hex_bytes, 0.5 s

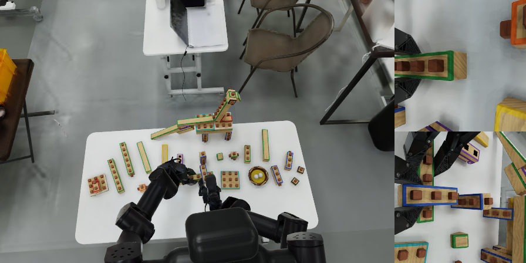R 24 1416 429, -16 68 71, 98 3 20, 31. L -35 1445 449, 49 86 9, -18 0 98, 31. Camera 1464, -1 89 45, 100 1 0

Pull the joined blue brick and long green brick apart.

8617F67E08248257DBFFF7FC7F68097FD7FA7F5FFF
